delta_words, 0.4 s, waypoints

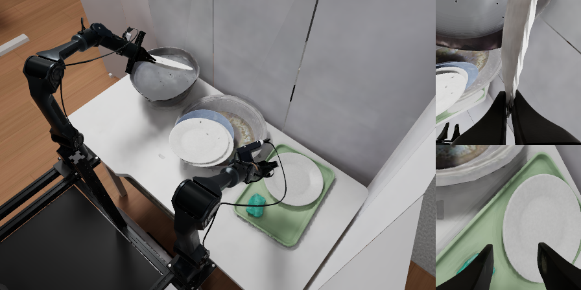R 145 1065 592, 35 83 43, 88 -45 13, 41. L -253 921 1001, 77 63 9, 34 -53 78, 5. Camera 1198, 0 83 55, 100 0 0

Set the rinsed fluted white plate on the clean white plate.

R left 6 up 7 away 13 tipaway 4 ccw 8 tipright 6 close 1 L right 50 up 19 near 30 tipaway 5 cw 10 tipright 5 close 5
